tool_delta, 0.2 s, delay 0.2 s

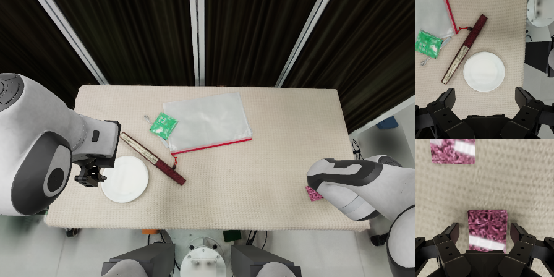R 457 853 130, 1 100 1, 26 1 -97, 72. L -254 557 155, -1 100 3, -4 3 -100, 85. Camera 874, 1 93 36, 100 -1 0

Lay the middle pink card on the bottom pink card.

R551485479500499501508
